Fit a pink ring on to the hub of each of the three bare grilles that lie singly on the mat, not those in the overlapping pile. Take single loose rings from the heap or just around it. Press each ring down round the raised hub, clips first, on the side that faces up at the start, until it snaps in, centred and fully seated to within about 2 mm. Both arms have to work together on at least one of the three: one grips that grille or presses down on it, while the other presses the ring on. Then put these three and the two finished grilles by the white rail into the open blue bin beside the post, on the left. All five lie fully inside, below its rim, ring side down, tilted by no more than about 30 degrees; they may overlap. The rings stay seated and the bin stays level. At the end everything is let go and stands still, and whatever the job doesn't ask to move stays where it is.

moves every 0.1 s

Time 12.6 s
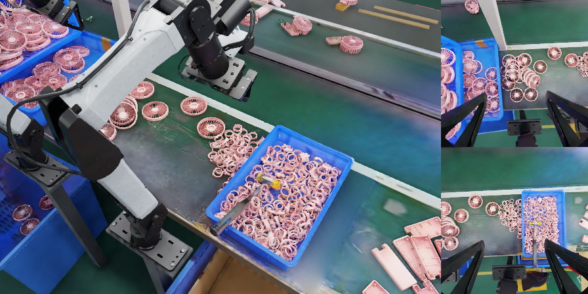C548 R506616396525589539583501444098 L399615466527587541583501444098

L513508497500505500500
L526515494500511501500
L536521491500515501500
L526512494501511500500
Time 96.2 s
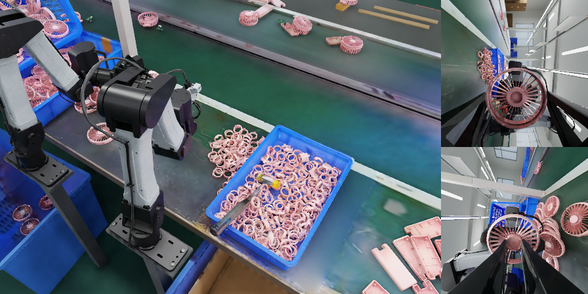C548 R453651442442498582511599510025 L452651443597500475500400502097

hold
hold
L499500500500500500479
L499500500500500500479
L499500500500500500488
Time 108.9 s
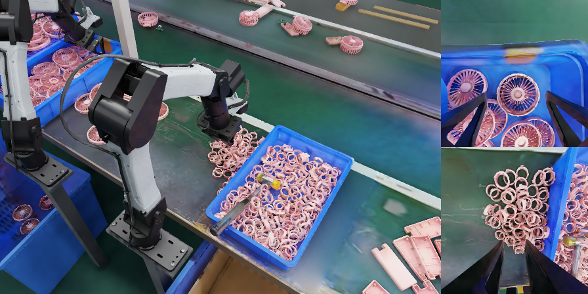C548 R506674411516598515584494446036 L382675529521590539587501451097

R499500507500500497500 L502450481496500498500
R499500507 L502459484497500498500
R500500507501501497500 L504469471496499496500
R500500507501501497500 L506482457493498493500
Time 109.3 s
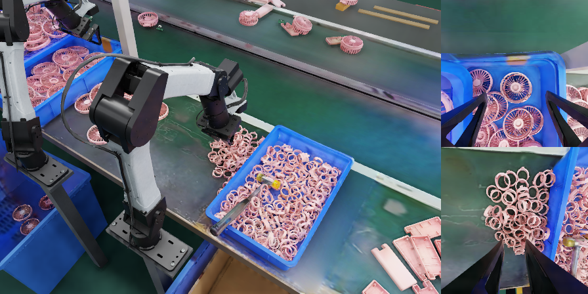C548 R506674412518597514584492447036 L382664526522589540587500451097

R500500507501501496500 L508488445490497491500
R499500507501501497500 L506491456492497492500
R500500507501501497500 L507495458492497491500
R500500506500501497500 L508499455492497491500
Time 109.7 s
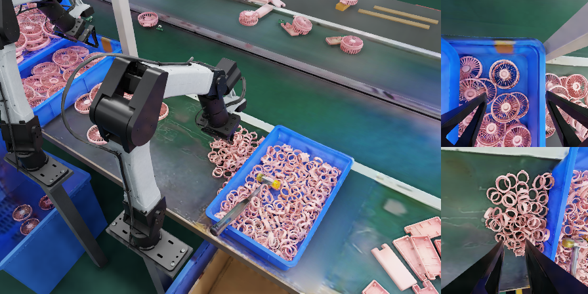C548 R506675413520597514584490447036 L383661514527590535588492453097

R500500507500501497500 L509502447491497490500
R500499507501501497500 L509498458493498491500
R500499507501501497500 L509495460494497490500
R500500507501501497500 L509497457493497490500
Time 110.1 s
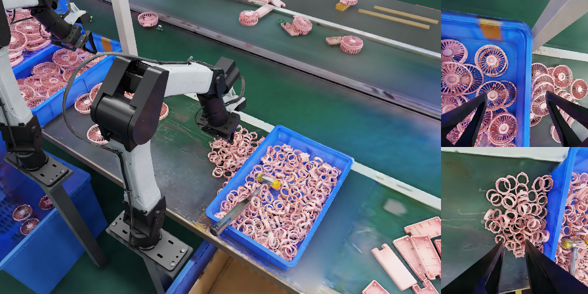C548 R506675414522597513584488447036 L385661502533589531588482456097

R499500507501501496500 L510502447491497489500
R499500507501501497500 L509500458493498491500
R500500507501501497500 L510498458493498491460
R500500506501501497500 L510500456492497490460
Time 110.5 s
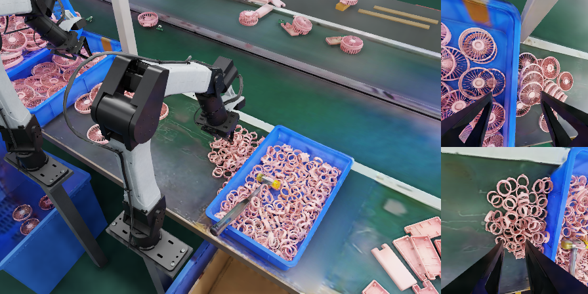C548 R506675415523596513584487447036 L387661491539588528587474459069

R500500507501501496500 L510502447491497489460
R500499507501501497500 L509501456492497490460
R500500507501501497500 L510500456492497490460
R500500507500501497500 L511501454491498490470
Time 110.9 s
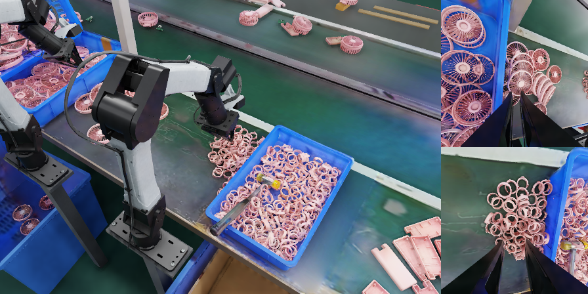C548 R506675416525596512584485447036 L389660481544585527587467462014

R500500507500501496500 L511503445489497489486
R500499507501501496500 L509502455490498490500
R500499506501501496500 L509502454490498490500
R500499506501501496500 L510503452490498489500
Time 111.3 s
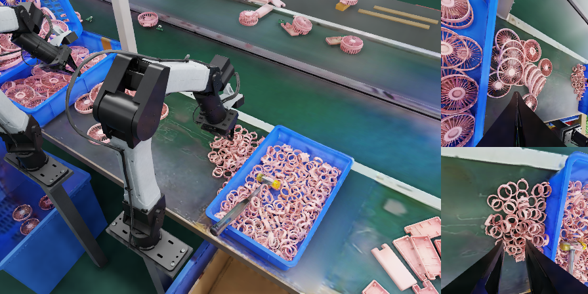C548 R507675417528595512583482448036 L391660468551583524584458467000

R500500507501501496500 L512504444488497488500
R500500506501501497500 L511502453490498490500
R500500506501501497500 L511502454490498490500
R500499507501501497500 L511504451489498489500
